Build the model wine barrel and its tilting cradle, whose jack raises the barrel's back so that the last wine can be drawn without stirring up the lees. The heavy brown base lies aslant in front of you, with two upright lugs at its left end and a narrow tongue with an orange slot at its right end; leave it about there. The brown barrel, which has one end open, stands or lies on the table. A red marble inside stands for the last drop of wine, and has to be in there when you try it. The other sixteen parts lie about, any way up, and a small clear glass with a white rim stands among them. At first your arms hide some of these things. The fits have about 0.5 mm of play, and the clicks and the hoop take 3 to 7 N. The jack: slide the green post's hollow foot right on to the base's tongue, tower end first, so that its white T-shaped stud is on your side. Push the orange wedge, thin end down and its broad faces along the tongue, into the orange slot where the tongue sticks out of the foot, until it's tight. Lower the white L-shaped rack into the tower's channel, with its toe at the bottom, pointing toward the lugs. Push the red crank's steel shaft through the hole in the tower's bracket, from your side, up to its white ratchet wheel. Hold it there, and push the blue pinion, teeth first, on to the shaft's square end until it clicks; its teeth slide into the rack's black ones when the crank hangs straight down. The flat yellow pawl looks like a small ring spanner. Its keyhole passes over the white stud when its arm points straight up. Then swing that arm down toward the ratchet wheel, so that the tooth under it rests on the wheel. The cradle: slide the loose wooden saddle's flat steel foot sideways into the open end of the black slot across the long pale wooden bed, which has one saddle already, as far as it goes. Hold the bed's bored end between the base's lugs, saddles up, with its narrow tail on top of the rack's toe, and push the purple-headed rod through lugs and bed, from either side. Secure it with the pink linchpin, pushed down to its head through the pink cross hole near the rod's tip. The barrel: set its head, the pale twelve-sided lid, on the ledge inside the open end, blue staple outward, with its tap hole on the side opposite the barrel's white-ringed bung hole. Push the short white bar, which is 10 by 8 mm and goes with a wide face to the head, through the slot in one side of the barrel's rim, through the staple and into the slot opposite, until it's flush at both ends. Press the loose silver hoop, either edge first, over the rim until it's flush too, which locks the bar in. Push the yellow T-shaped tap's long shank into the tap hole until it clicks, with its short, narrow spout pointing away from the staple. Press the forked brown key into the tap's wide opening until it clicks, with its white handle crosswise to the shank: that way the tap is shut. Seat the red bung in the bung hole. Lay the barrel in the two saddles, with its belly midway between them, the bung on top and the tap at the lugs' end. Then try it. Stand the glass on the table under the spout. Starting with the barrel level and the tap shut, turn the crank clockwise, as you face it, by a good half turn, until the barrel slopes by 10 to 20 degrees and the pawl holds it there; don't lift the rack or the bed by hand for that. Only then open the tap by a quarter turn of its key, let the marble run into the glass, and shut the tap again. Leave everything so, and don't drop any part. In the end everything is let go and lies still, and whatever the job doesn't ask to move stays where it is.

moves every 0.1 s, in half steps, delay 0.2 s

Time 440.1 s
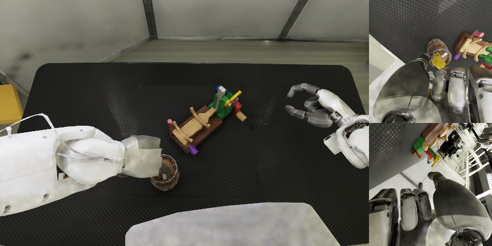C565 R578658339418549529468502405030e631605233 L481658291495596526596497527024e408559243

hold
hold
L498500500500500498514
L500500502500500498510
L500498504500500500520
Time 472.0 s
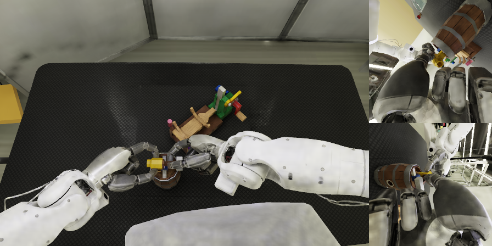C565 R492658293413536466497427431010e606595262 L483659293587550503497500600024e393601216

hold
hold
R500500500500500500514 L502500498500500500514
R500502500500500500507 L502500500500500500508
R502500500500500500511 L500502500500500500515
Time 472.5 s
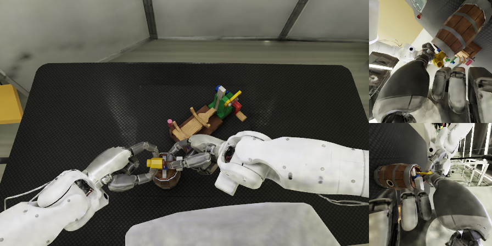C565 R492658293413536465497427431010e606595262 L483659293587550503497500600024e393601216

R504500498500500500508 L496504500500500500508
R504500500500500500505 L496502500500500500505
R504500500 L494502499
R512496503 L488496499
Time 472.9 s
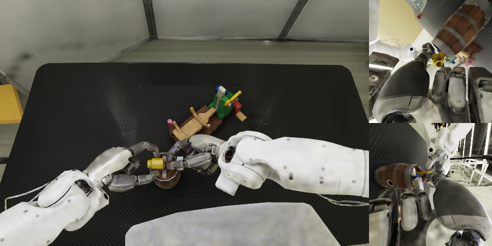C565 R492658293413536465497427431019e606595262 L483659293587550503497500600034e393601216

R518494506e508482497 L482492498
R521492508500500500507e510480495 L478490500500500500507
R523490508500500500507 L474490500500500500507
R525492508 L474490500
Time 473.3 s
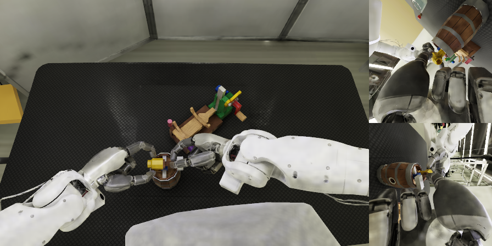C565 R495657294413536465497427431021e608593262 L480658292587549503497500600036e392599215

R520494506 L482492500
R508498503 L492486501
L498480500
L498482500
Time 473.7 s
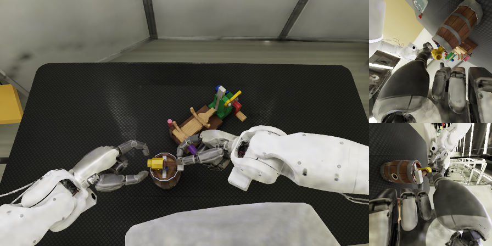C565 R499655295413536465497427431026e610591260 L476655292587549502497500600040e391596213

L498484502
L498486502
L498486502
L498488502
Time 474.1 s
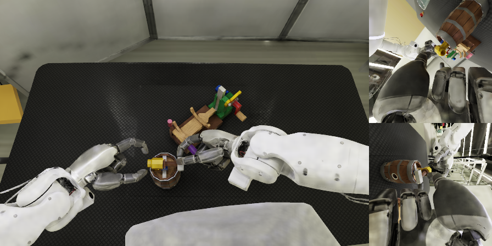C565 R499655295413536465497427431026e610591260 L476652292587549502498499600040e390594212

L498490502
Re496490504 L500490500
Re496490504 L500492500
L498492502
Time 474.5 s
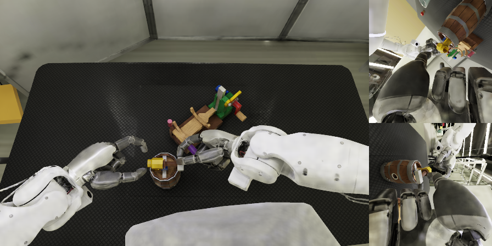C565 R499655295413536465497427431026e610591260 L476649292587549502498499600040e390592212

L498492502
L498494502
L500494502
L500494500
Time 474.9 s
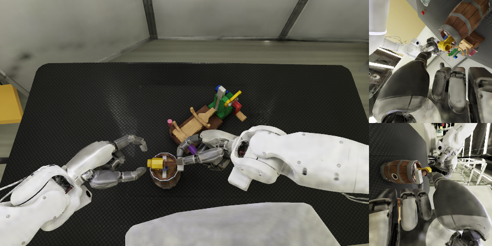C565 R499656295413536465497427431026e610590260 L476647292587549502498499600040e390591211

L498492500
L498492502
L498494502
L500494502
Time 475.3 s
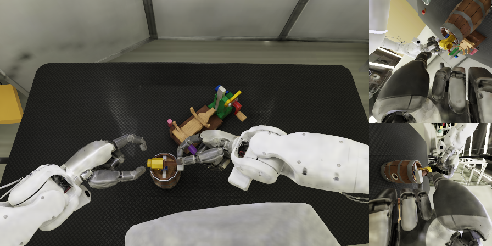C565 R499656295413536465497427431026e610590260 L476646292587549502498499600040e390590211

L500494502
L498496500
hold
hold
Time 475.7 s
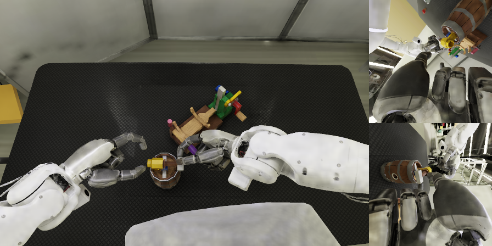C565 R499656295413536465497427431026e610590260 L476644292587549502498499600040e390590210

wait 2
L504510502
L506522503500502502500
L508526501
L508526501
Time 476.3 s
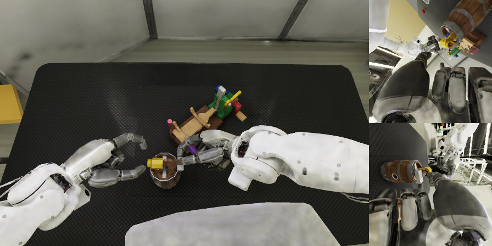C565 R499656295413536465497427431026e610590260 L476645292587550503497500600040e390590211

L508526501500502502500
L508524501
L504516500
R496502498502500502500 L504514500
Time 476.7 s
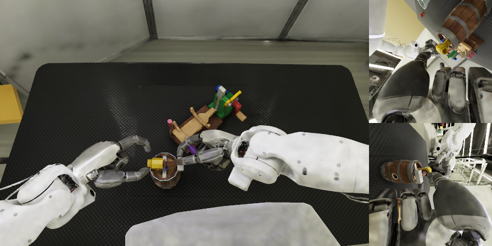C565 R499656295413536465497427431026e610590260 L478651293586551501499500600040e391594213

R492504495504498504500 L506516501500502502500
R490506495503498506500 L506516501
R494504497 L502510500
R494504497504500502500 L502510500
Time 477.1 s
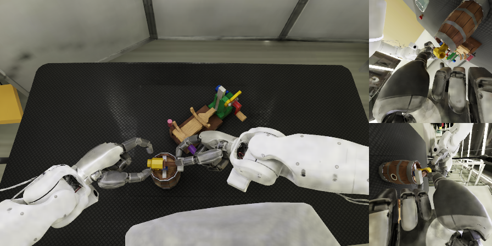C565 R498656295413534465499428430026e610591260 L479654293586552500500500600040e391597214

R492504497504498504500 L504512500
R492506495504498504500 L504512498
R494504495 L504512498
R494504495502500502500 L502510500500502500500
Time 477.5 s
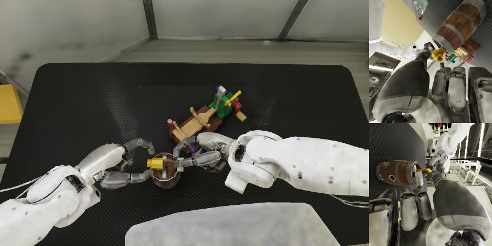C565 R497657294412533466502430429026e609592261 L480656293586552500500500600040e392598215

R494504497 L504506500
R494502497 L508504501
R494502497 L508504501
R492502497 L506502501
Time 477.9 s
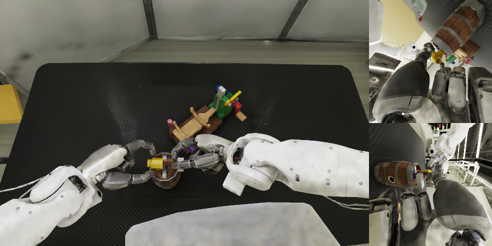C565 R496658294411532466503431428026e608593261 L481658293586552499501500600040e392600216

R492502497 L506502501
R496502498 L504502500
R496502500500500500495 L506502501502500500495
R494502499500500500495 L506504501502500500495
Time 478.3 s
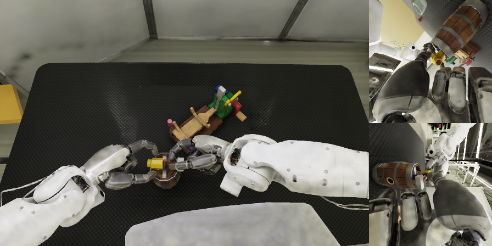C565 R494658293411532466503431428026e607594262 L482658293586552499501500600040e392601216

R494502497 L506504501
R496500500500500500493 L504502500500500500493
R496500502500500500493 L504498500500500500493
R496500502500500500492 L504498500500500502490
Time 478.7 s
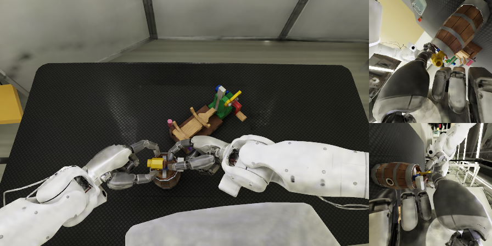C565 R493658293411532466503431428021e607594262 L483659293586552499501499600036e393601217

R496500500500500500495 L504498500500500502494
R498500500500500500490 L502498500500500500475
R500498498500498500493 L500500498500500500477
R500498498500498500493 L500500498500500500478
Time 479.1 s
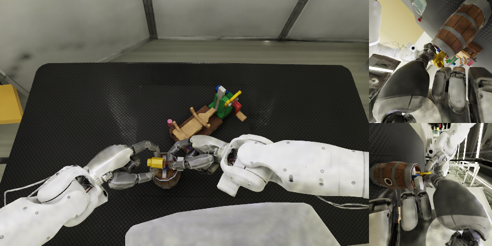C565 R493658293411532466503431427010e606594262 L484659293585552499501500600024e393601217

R500500498500500500493 L500500498500500500478
L500500500500500500478
hold
hold
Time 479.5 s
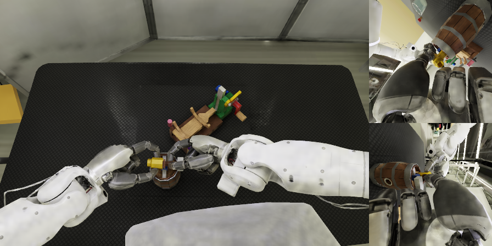C565 R493658293411532466503431427010e606594262 L484659293585552499501500600024e393601217

R498500500
R496500500
R494500499
R494500499
R494500497
R494500497
R494500497
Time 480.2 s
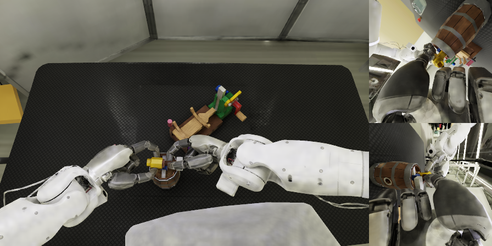C565 R492658293411532466503432427010e606594263 L483659293585552500501500600024e393601217

R500500500 L502500498
L504500496
L504498496
hold
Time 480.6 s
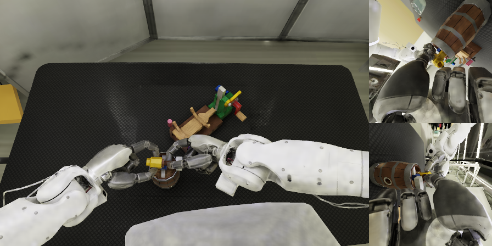C565 R492658294411532466503431427010e605594263 L483659293585553500500500600024e393601217

hold
R500500500500500500514 L502500498500502498514
R502502500500500500508 L502500500500502498508
R502502500500500500511 L500500500500500500515
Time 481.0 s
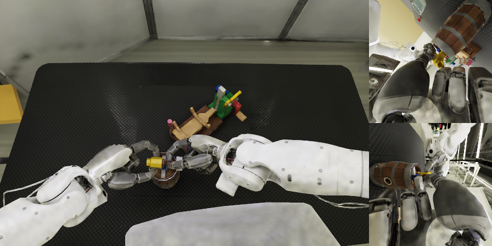C565 R492658294412532466503431427010e606594263 L483659293585553500500500600024e393601217

R504500500500500500507 L498502500500500500508
R506500501500502500505 L496502500500500500505
R506500503 L494500497
R512498505 L488496499
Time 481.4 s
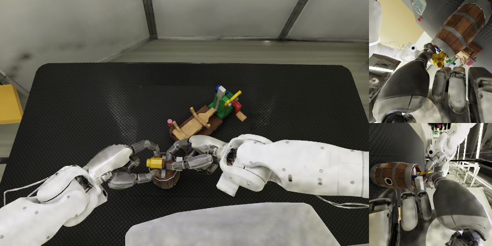C565 R492658293412532466503431428019e606594262 L483659293585552499501500600034e393601217

R517494508 L482492498
R523492508502500500510 L478488500500500500507
R525492508502500500510 L476488500500500500507
R525494510500500500505 L476488500
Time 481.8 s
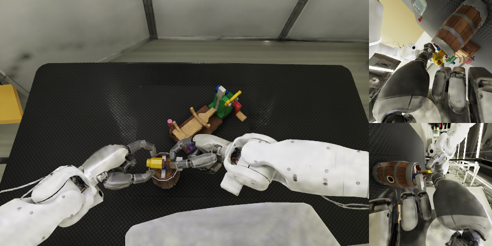C565 R495657294411532466503431427022e608594261 L480658293585552499501500600036e392599216

R517496508 L482490500
R508498505 L492486499
L498480500
L500480500
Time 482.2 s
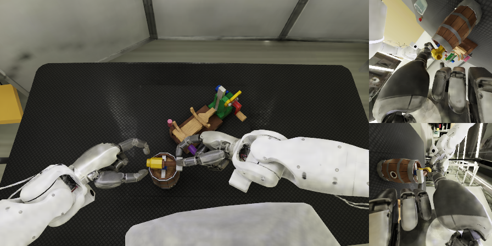C565 R499656295412532466503431427029e611592260 L476655293585552499501500600040e391596214

L500482500
L498484500
L498486502
L500488502
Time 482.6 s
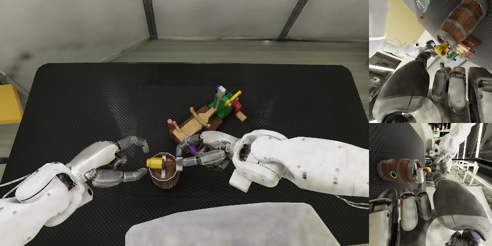C565 R499656295412532466503431427029e611592259 L477652293585552499501500600040e391594213

L500490500
L500490500
L498490500
L498492500
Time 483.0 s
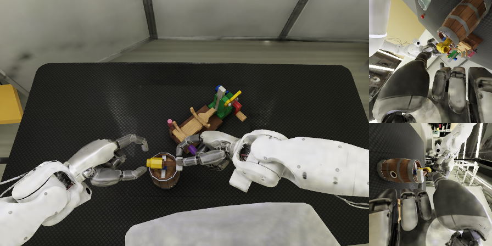C565 R499656295411532466503432427029e611592259 L476649293585552499501499600040e390593212

L500492500
L500492500
L500492500
L500494500
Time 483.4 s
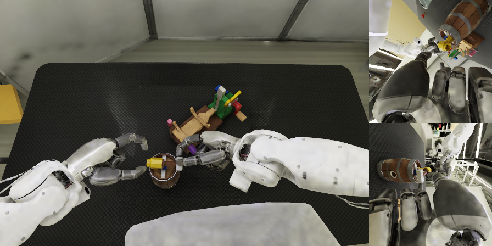C565 R499656295411532466503432427029e611592259 L476647293585552499501500600040e390592212

L498494502
L498492502
L500492500
L500492500
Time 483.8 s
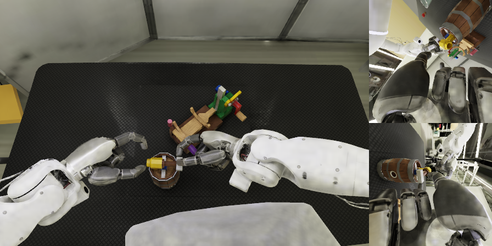C565 R499656295411532466503432427029e611592259 L476645293585552499501500600040e390591211

L500492500
L500494500
hold
hold
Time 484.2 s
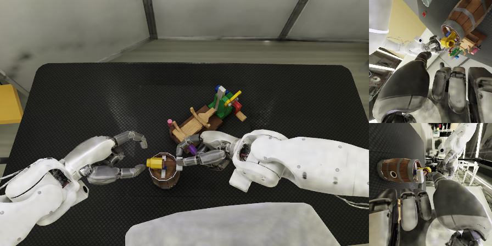C565 R499656295411532466503432427029e611592259 L476644293585552499501499600040e390590211

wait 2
R507498513504502502500e504504496
R524492546514508505500e515514487
R551488585527516508500e528526476
R586488614537522509500e537534463
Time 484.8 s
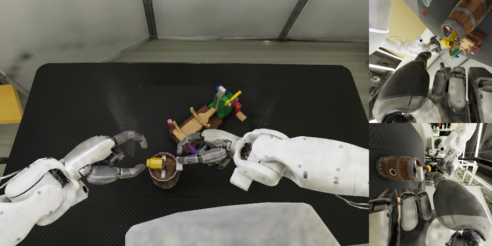C565 R500656297411532467503433426029e611593259 L476644293585552499501500600040e390590211

R626492625544528506500e544538452
R660500620548530498500e547536442
R688510605549528490500e548532438
R702518580544526482500e544524436
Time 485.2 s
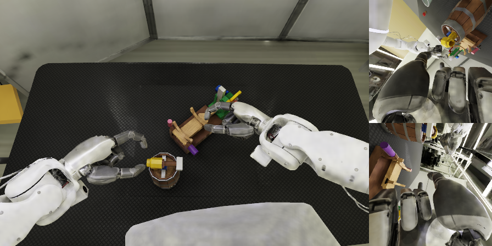C565 R522653323406533495491459409029e620600250 L476644293585552499501500600040e390590211

R698522550536522475500e540516437
R676522526530516475500e531510444
R638518510520512478500e522504458
R582512501511506487500e512500475
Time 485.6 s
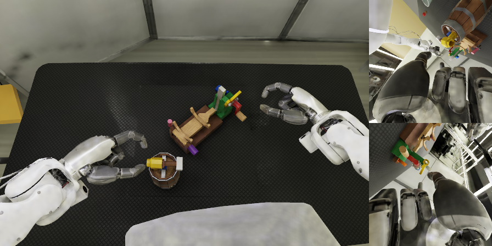C565 R563656338413544522472492404029e628604238 L476644293585552499501500600040e390590211

R530504499505502494500e505500490
hold
hold
hold
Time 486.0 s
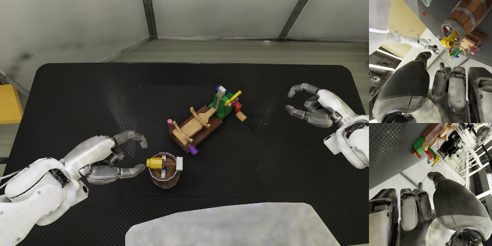C565 R578658338418549529468502405029e631605233 L476644293585552499501500600040e390590211

hold
L500454500500500500540
L500406500500500500540
L498438502500500500534
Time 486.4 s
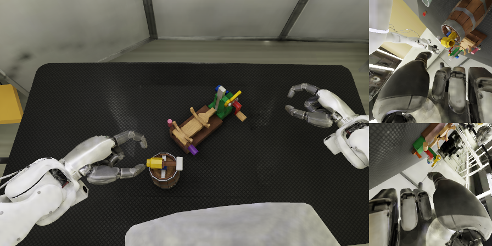C565 R578658338418549529468502405029e631605232 L476644293585552499501500600040e390590211

L498486500500500500516
L500502500500500500507
hold
hold
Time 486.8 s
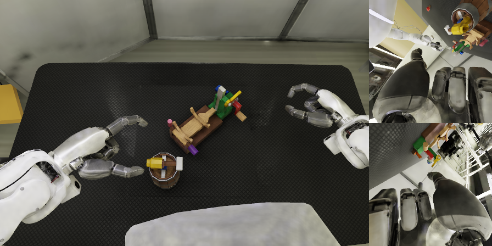C565 R578658338418549529468502405029e631605232 L476632293586552499501500600091e389584208

L492528505e501512508
L479594508500500496500e504546522
L474648496501500494500e510572529
L484630480e510562519
L495558486e505528507
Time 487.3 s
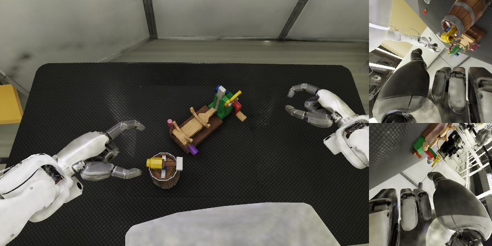C565 R578658338418549529468502405029e631605232 L473645294586551500501499600092e390589210

L500510498
hold
hold
hold
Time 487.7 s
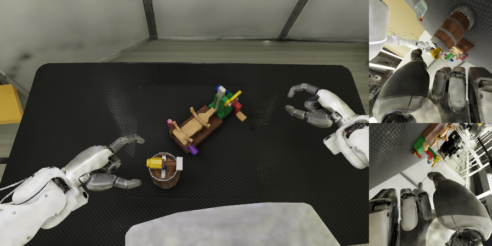C565 R578658338418549529468502405029e631605232 L472657292587550500501500600092e391596212

L508520501e505518507
L526566502e516556520
L544600500e528582529
L543582496e526570522
L522534496e513532509
L506506499
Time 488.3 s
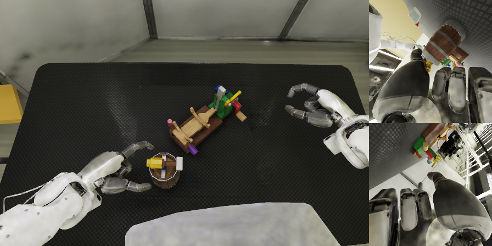C565 R578658338418549529468502405029e631605232 L476669292587550500501499600092e394606216

hold
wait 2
L508508501
L518514502498500498500
L524514500
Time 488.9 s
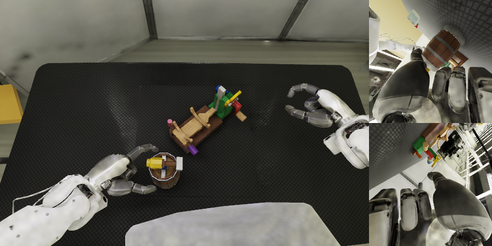C565 R578658338418549529468502405029e631605232 L479674292587550499501499600092e396610217

L524514500
L520512500
L518508500
L512504501
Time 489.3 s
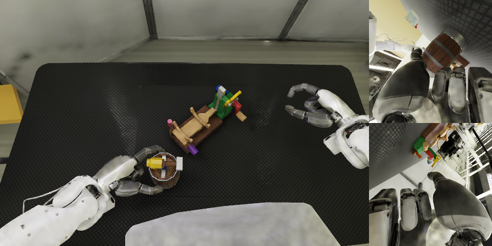C565 R578658338418549529468502405029e631605232 L483676292587549499501500600092e397614218

L508502501
L504500502500500500490
L500496502500502500490
L498494502500502500489
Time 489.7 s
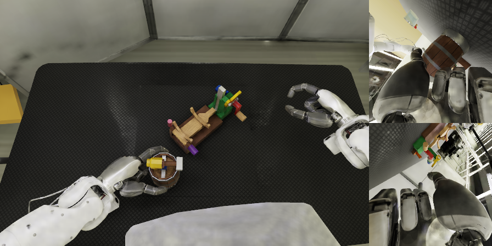C565 R578658338418549529468502405029e631605232 L486678292587549499501500600091e398615219

L498494502500500500494
L498496500500500500460
L500496500500500500460
L500496500500500500460
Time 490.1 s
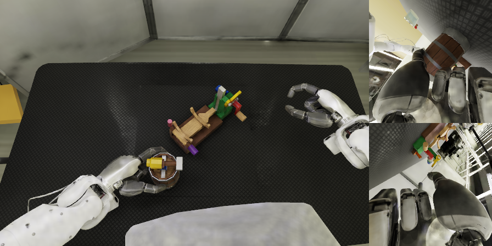C565 R578658338418549529468502405029e631605232 L486677292587549498502500600079e398615219

L500498500500500500460
L500488500
L500478500
L500438502
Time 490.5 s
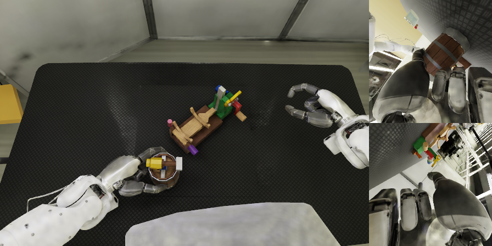C565 R578658338418549529468502405029e631605232 L486676292587549498502501600079e398614218

L500402500
L498390502
L496392500
L496438500
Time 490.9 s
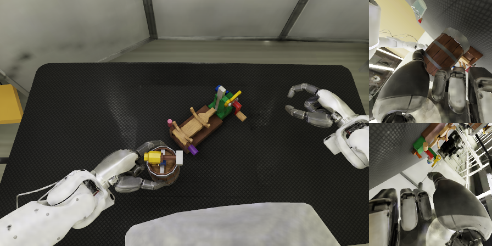C565 R578658338418549529468502405029e631605232 L486661292587549498502501600079e394607217

L498484500
hold
hold
hold
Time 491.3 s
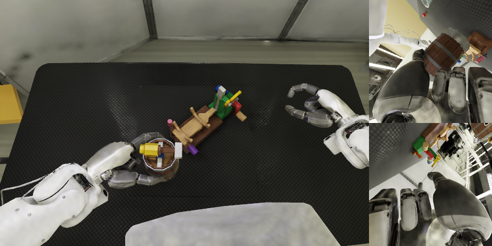C565 R578658338418549529468502405029e631605232 L486651292587549498502500600079e392600215

R500500500500500500540
R500500500500500500540
R500500500500500500540
R500500500500500500528
R500500500500500500517
